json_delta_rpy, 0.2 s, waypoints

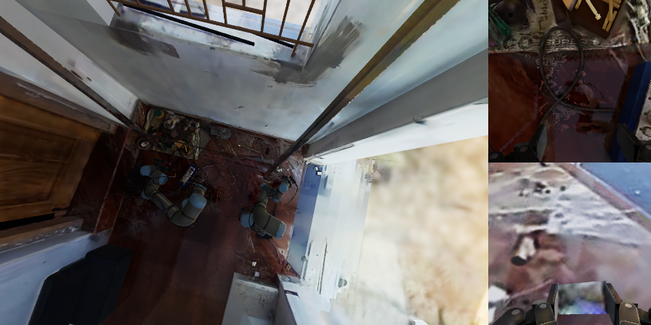R 476 -610 43, 36 -34 -87, -69 -72 0, 51. L 280 579 201, 17 0 -99, 0 -100 0, 78. Camera 350 -162 1670, 11 3 -99, 25 -97 0

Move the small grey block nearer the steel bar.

{"right": {"position": {"x": -36.5, "y": 49.8, "z": 26.7}, "rotation": {"roll": 0.1, "pitch": 0.0, "yaw": -0.2}, "grip": 0.12}, "left": {"position": {"x": 0.4, "y": 0.6, "z": -0.6}, "rotation": {"roll": -0.1, "pitch": 0.1, "yaw": -0.1}}}
